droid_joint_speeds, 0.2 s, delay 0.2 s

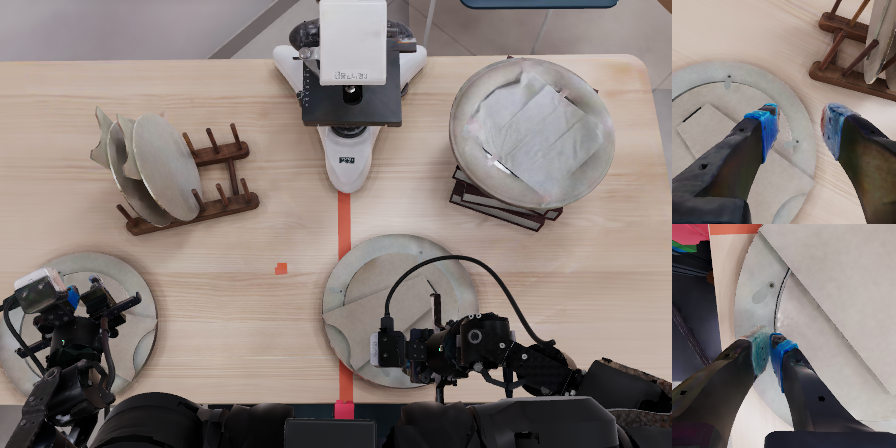R joints 9 51 -60 104 16 30 -37, 134 -89 56, 1 38 -93, 100 -4 0, 0. L joints 50 -52 -13 108 -73 22 -2, 231 347 153, 78 24 -58, 40 -91 15, 27. Camera 7 3 998, 34 1 -94, -2 -100 -1

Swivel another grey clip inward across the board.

[0.15, -0.22, -0.20, -0.08, -0.25, 0.30, -0.02, 1.00, 0.00, 0.00, 0.00, 0.00, 0.00, 0.00, 0.00, 0.73]
